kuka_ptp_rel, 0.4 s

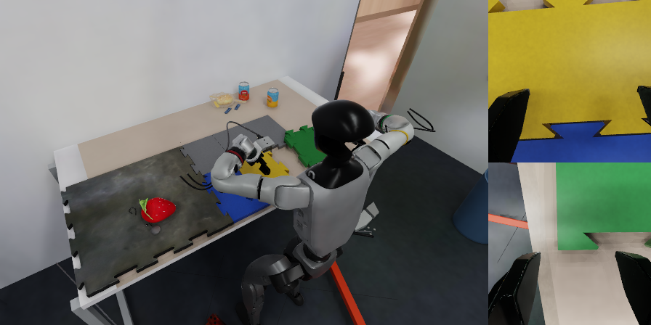R joints -30 -99 50 25 33 -29 71, 211 -327 57, 9 34 -94, 100 -6 7, 59. L joints -78 57 -61 -12 -40 47 -54, 279 43 85, 2 -52 -85, -100 0 -2, 83. Camera -354 467 828, 63 -35 -69, -48 -88 0

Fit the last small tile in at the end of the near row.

R: GRIP(59.6)
L: PTP_REL {A1 -5.98, A2 -27.13, A3 0.68, A4 11.68, A5 -1.02, A6 10.11, A7 11.73}
L: GRIP(83.2)
